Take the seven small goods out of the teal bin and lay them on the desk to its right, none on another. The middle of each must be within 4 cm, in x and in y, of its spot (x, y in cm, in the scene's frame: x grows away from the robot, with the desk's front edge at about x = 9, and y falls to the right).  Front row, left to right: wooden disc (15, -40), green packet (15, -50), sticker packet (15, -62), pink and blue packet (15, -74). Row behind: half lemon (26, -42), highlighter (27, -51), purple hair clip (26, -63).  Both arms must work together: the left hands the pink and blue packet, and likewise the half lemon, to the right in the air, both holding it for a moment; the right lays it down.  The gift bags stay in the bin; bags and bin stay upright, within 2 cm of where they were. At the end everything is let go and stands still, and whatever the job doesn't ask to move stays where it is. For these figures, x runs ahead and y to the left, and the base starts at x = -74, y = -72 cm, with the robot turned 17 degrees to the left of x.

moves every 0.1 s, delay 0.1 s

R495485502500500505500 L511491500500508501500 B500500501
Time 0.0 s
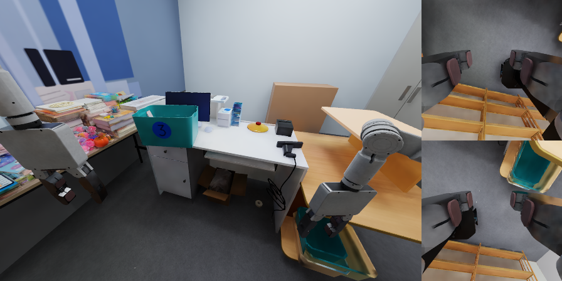C530 R615658326501600500600499496101e683552280 L392607331503600501600497498102e338551303 E500530

R490468504501500510500 L521481499499516501500
R487455508502501513500 L531472499499523501488
R486448509501501516500 L537467499499528501488
R485445510501501517490 L539465499499529501500
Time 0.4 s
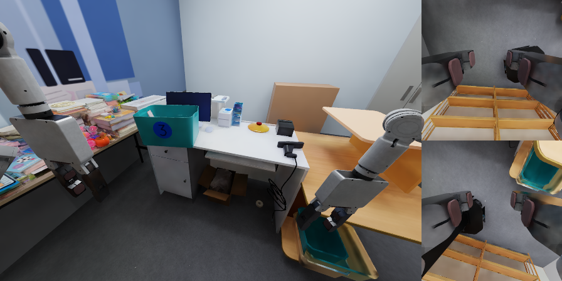C530 R609640327481598500598519497101e686551272 L404598331500600499594500466091e350543311 E500530

R484445509502502517490 L540465499499529501500
R484445509502502517500 L540466499499530501500
R484444509501501517500 L540466498499530502500
R483444509501501517500 L541465498499529502494
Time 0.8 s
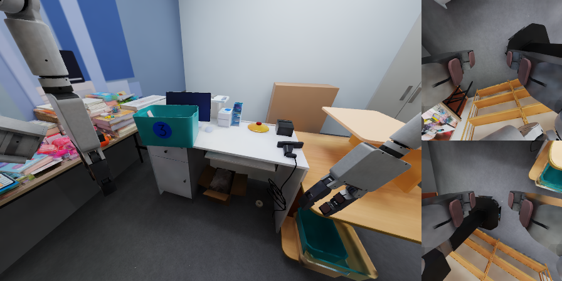C530 R601616331456590502589544495091e689551266 L421583330496600497568501427090e371531317 E500530

R483445509501501517500 L540465498499529501494
R484445508501501517500 L540466497499529501500
R484446508501501517500 L539466497499528502500e551466489
R483446507501501517493 L533471497499524502500e542469485
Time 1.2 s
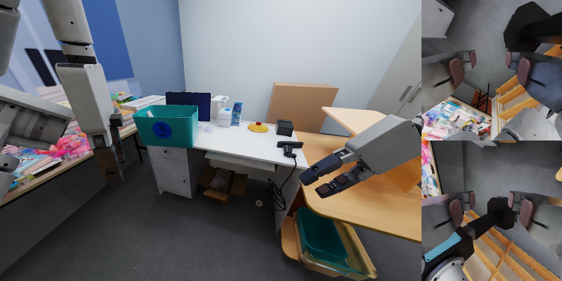C530 R594594334436577504577564496091e689551265 L436571329493600498534500406083e391521318 E500530

R483446507501501516493 L527476498499519501500
R483446508502500516500 L514487498499510500500
R483446508502500517500 L504496498
R483446507501501517500
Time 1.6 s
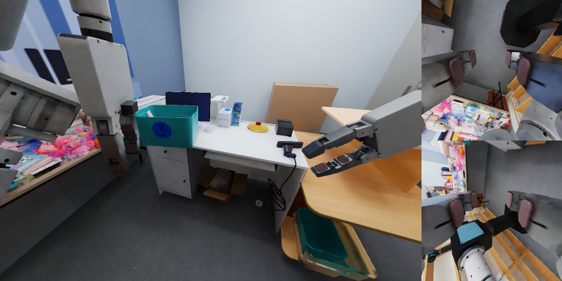C530 R586569337418557506557582497083e689552265 L445563329491600499513500401083e404512313 E500530

R483447507500501517500 Le493493494
R483448507500500517500 Le492491493
R483449506501500516500 L498498500
R485457505501501513500
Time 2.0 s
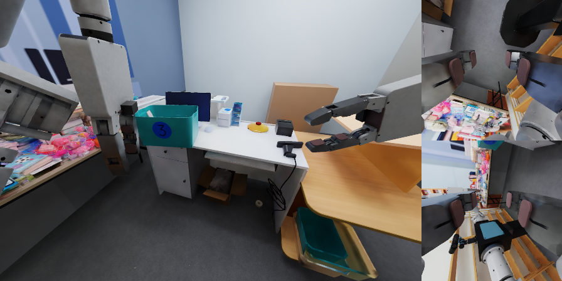C530 R578545341406533507533594497083e689553266 L445563329491600499513500401083e402511312 E500530

R488465504501501511500
R493482501500500506500
R499499499
hold
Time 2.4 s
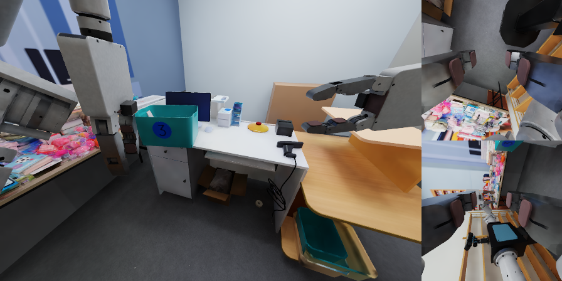C530 R574532343402520508520598498083e689555266 L444563329490600499513500401083e402510312 E500530

hold
hold
Re501487492
Re501477486
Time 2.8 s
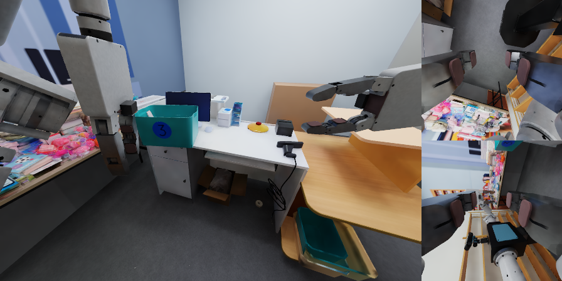C530 R574534342402520507520598497083e690553265 L444563329491600499513500401083e402510312 E500530

Re502479489
R500496500e503482491
R501487500503500501500e503479491
R501490500e504478490
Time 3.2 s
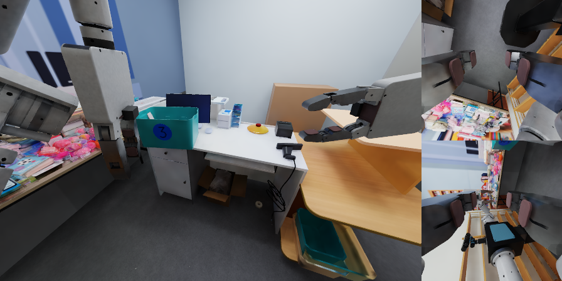C530 R569535344403522507521598496083e686547264 L440563329491600499514500401083e394509314 E500530

R500497500e504481490 L500504500
R500502500e504483490 L499506499
R500505500e504484490 L499508499
R500507499e504485490 L500509499
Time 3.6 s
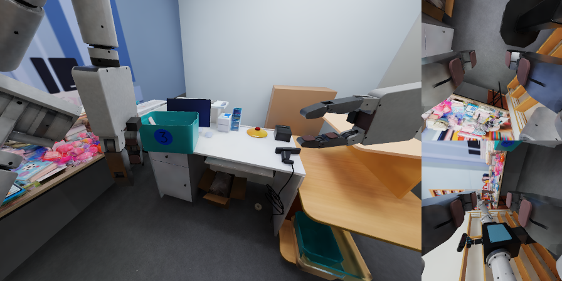C530 R570543341402521508521598498083e687551258 L440573328491600499513500401083e392516315 E500530

R500508499e504485491 L500510499
R500509500e503485491 L500510499
R500510500e503485492 L500510498
R500510499e503485492 L500510498
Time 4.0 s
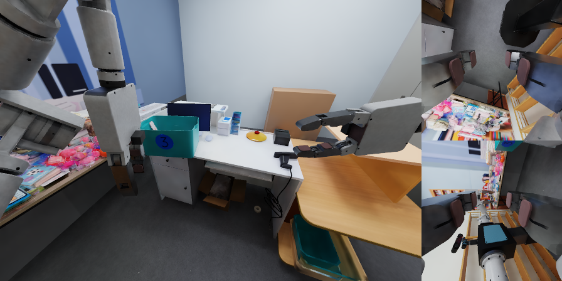C531 R568552341402521508521598498083e687553256 L439581326491600499513500401083e387522317 E500530

R500509499e503484492 L500511499
R500510499e502484493 L500511499
R500510499e502484494 L500510498
R500510499e502484494 L500510498
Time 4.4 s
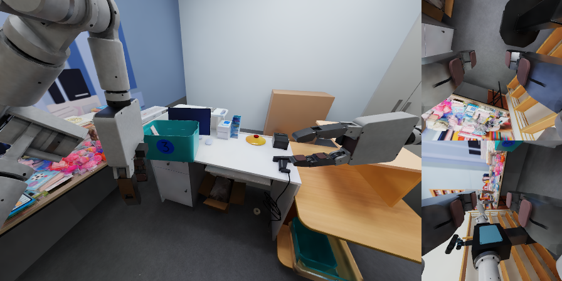C530 R570561344403521508521598498083e688554256 L440590329491600499512500401083e385527324 E500530

R500510499e502484495 L500510499
R500511499e501484496 L500511499
R500511499e501484496 L500511499
R500510499e501484497 L500510499
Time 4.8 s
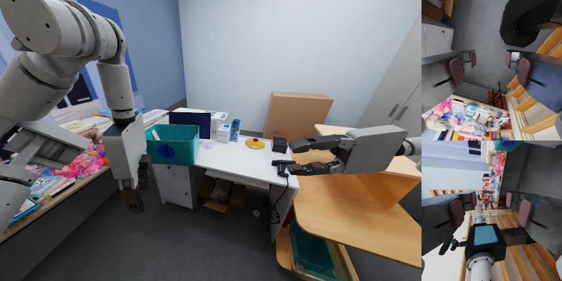C530 R567573341402521506521598498083e688560255 L438602324491600499515500401083e381536319 E500530

R500510499e501484498 L500510499
R500511499e501484498 L500510499
R500511499e500485499 L500510499
R500510499 L500510499
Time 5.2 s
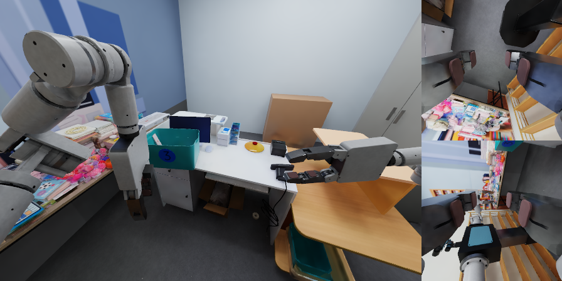C530 R572582344402521508520598498083e692562256 L443611330491600499513500401083e384543327 E500530

R500510500 L500511499
R500511500 L500511499
R500510500 L500509499
R500507500 L501507500
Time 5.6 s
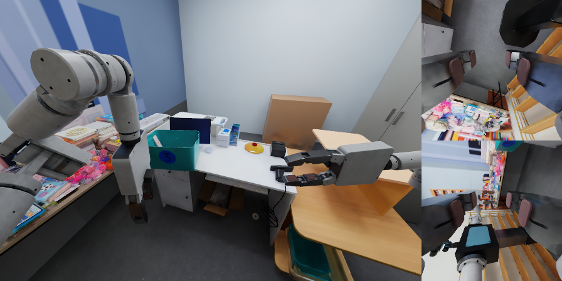C530 R571586343402520507520598498083e691563255 L441616328491600499513500401083e382546325 E500530

R500503500 L500504500
L500502500
hold
B504502499
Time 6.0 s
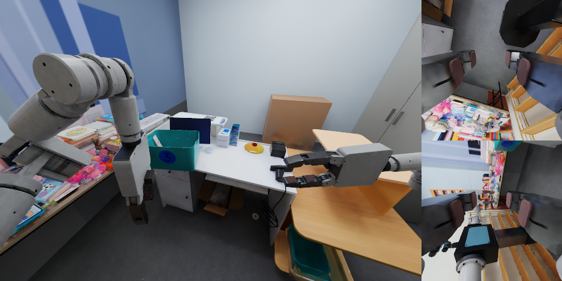C530 R571587343402520507520598498083e691564255 L441617328491600499513500401083e381547326 E500530

B509504498
B513506497
B516508497
B517509497
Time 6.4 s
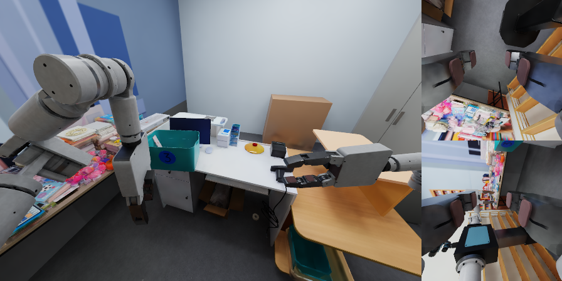C530 R569588343402520508520598498083e689565255 L440618328491600499513500401083e380548326 E500530

B517509496
B517509496
B517509496
B517509496
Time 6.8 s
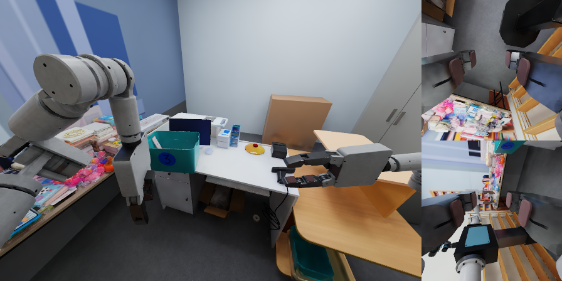C530 R570588343402520507520598498083e690564255 L441618327491600499513500401083e381547325 E500530

B517509496
B517509496
B517509495
B517509495
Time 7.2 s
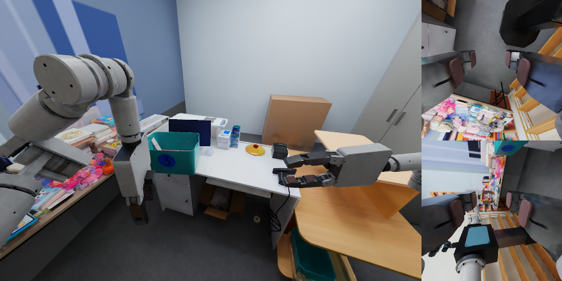C530 R570588344402520508520598498083e689565255 L440618329491600499513500401083e380548327 E500530

B517510495
B517510496
B518510496
B518509496
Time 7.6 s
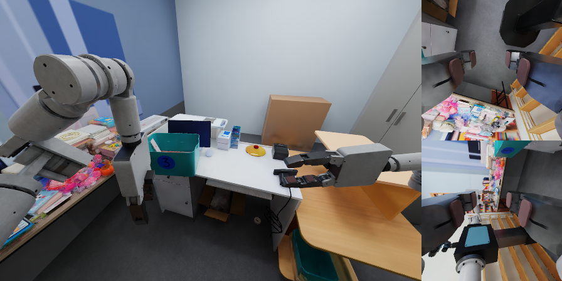C530 R568589345402520508520598498083e687566255 L439619331491600499512500401083e379549329 E500530

B518509496
B517509495
B517509495
B517509495
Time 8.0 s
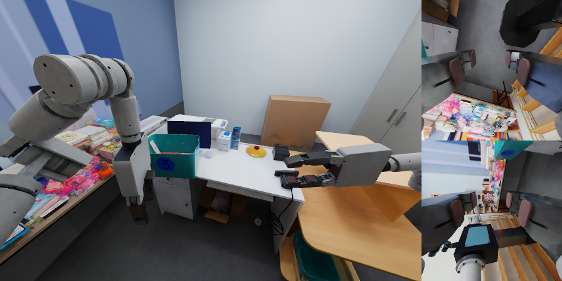C530 R570589342402520508520598498083e689565254 L440619327491600499513500401083e380549325 E500530

B517509495
B517509496
B517509496
B517509496
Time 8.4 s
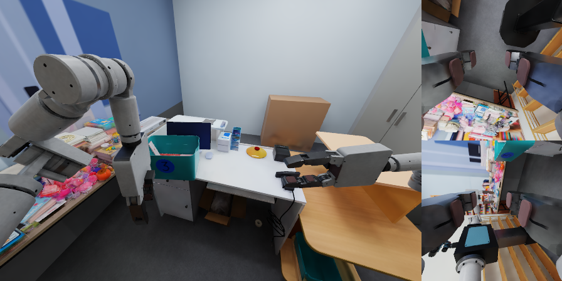C530 R570589345402520506520598498083e691566258 L441619328491600498514500401083e381549325 E500530

B517509496
B517509496
B517509495
B517509495
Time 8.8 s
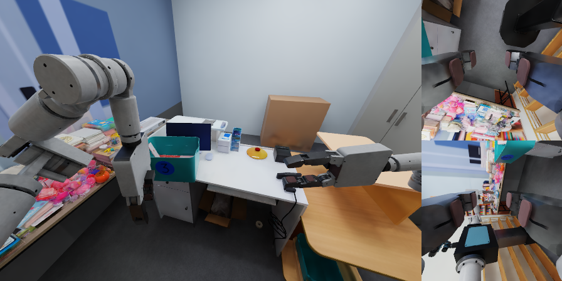C530 R569589343402520508520598498083e688565254 L439619328491600499513500401083e379548326 E500530

B517509495
B517510496
B517510496
B517510496
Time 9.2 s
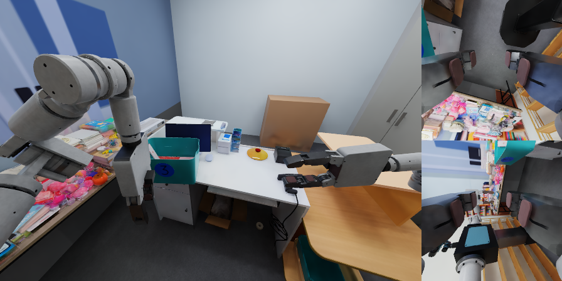C530 R572587346402520507520598498083e692564257 L442617330491600499513500401083e383547328 E500530

B517509496
B517509495
B517509495
B517509495
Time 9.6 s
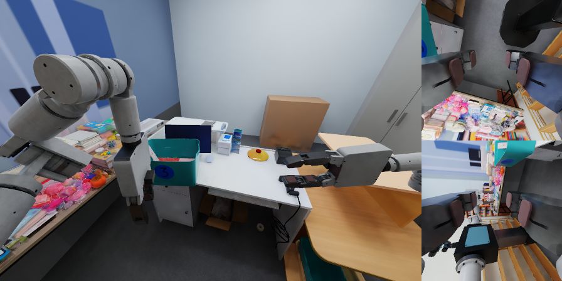C530 R574587346402520509520598498083e693564256 L444617332491600499512500401083e384547330 E500530

B517509495
B517509496
B517509496
B517509496
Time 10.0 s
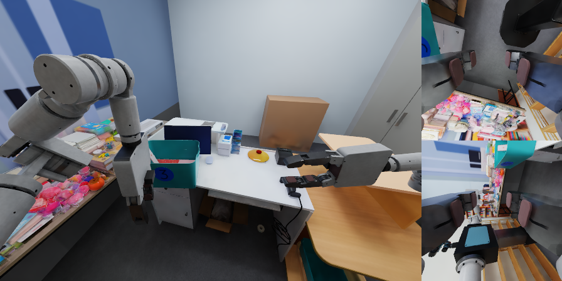C530 R568588343402520508520598498083e687564254 L439618329491600499512500401083e379548328 E500530

B517509496
B517509495
B517509495
B517509496
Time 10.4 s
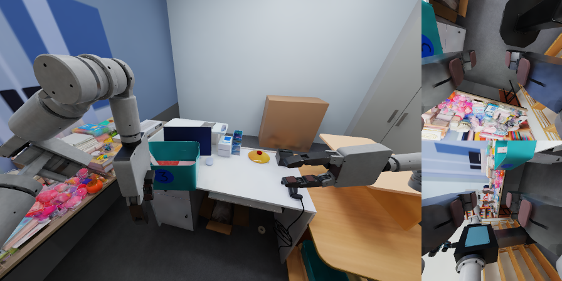C530 R569588343402520507520598498083e689565255 L440618328491600499513500401083e380548325 E500530

B517509496
B517510496
B517510495
B518510495
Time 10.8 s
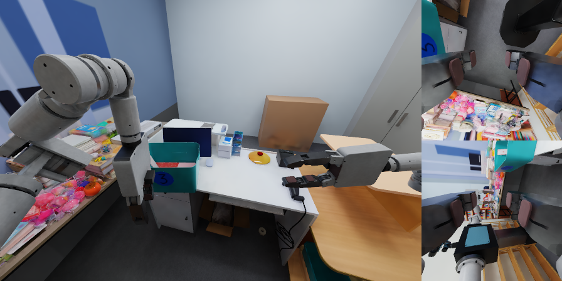C531 R569589343402520508520598498083e689566254 L439619328491600499513500401083e379549325 E500530

B518509495
B518509495
B517509496
B517509496
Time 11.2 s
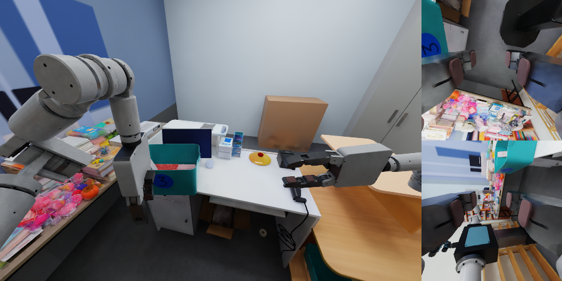C530 R569590340402520507520598498083e689566252 L439620325491600499513500401083e380549322 E500530

B517509496
B517509496
B517509496
B517509495
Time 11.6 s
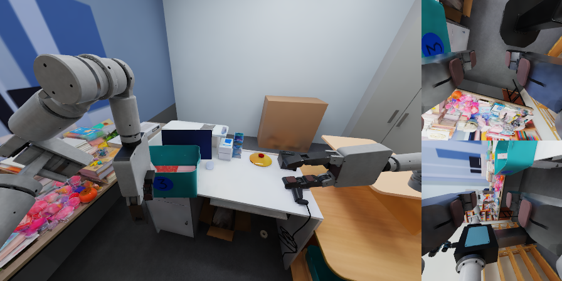C529 R567585346402520507520598498083e688562258 L438615329491600499514500401083e378545327 E500530

B517509495
B517509495
B517510495
B517510495
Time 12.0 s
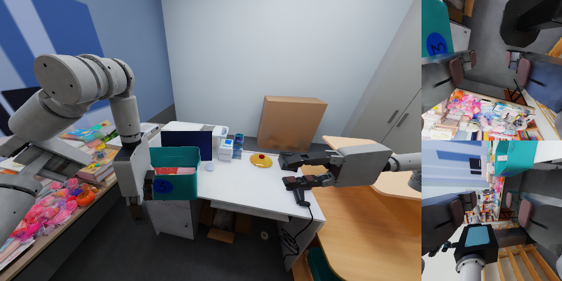C530 R570589343402520508520598498083e690566255 L441619329491600499513500401083e381549327 E500530

B517510496
B517509496
B517509496
B517509496
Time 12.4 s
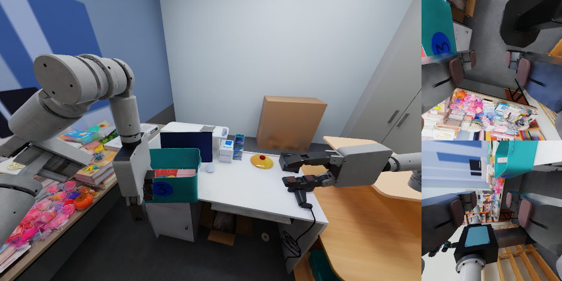C530 R569588342402520507520598498083e689565254 L440618327491600499513500401083e380548324 E500530

B517509495
B517509495
B517509495
B517509496
